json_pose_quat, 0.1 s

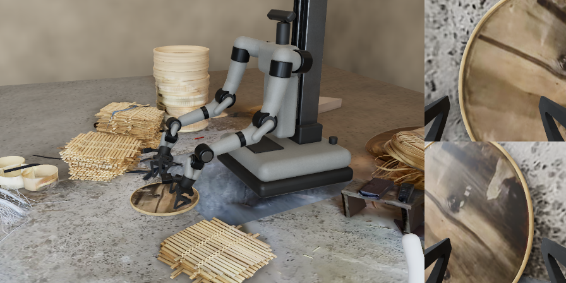R 582 -134 62, 43 43 -80, 14 -90 -41, 89. L 584 121 59, 45 -32 -83, -11 -94 31, 89. Base. Camera 1051 1686 908, -36 -87 -34, -93 38 0
{"right": {"position": [0.582, -0.134, 0.062], "rotation": [0.221, -0.948, -0.020, -0.230], "gripper": 0.089}, "left": {"position": [0.584, 0.121, 0.059], "rotation": [0.166, 0.957, -0.015, 0.236], "gripper": 0.089}, "base": [0.000, 0.000, 0.000]}

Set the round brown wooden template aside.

{"right": {"position": [0.582, -0.134, 0.061]}, "left": {"position": [0.583, 0.120, 0.056], "rotation": [0.166, 0.958, -0.015, 0.234]}}
